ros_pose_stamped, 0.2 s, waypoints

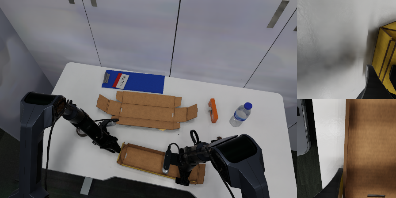R 262 -110 15, 0 9 -100, 100 1 0, 94. L 281 183 40, -23 -62 -75, -3 -77 64, 25. Camera 17 -16 958, 51 10 -85, 19 -98 0
right_pose: {position: {x: 0.2619, y: -0.1096, z: 0.0147}, orientation: {x: -0.703, y: -0.709, z: -0.031, w: 0.031}}
right_gripper: {position: 0.0942}
left_pose: {position: {x: 0.2805, y: 0.1825, z: 0.0399}, orientation: {x: 0.934, y: -0.053, z: -0.102, w: 0.339}}
left_gripper: {position: 0.0252}

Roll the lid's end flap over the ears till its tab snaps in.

right_pose: {position: {x: 0.2621, y: -0.1099, z: 0.0147}, orientation: {x: -0.704, y: -0.709, z: -0.031, w: 0.031}}
right_gripper: {position: 0.0929}
left_pose: {position: {x: 0.2777, y: 0.1605, z: 0.0370}, orientation: {x: 0.941, y: -0.055, z: -0.106, w: 0.316}}
left_gripper: {position: 0.0246}
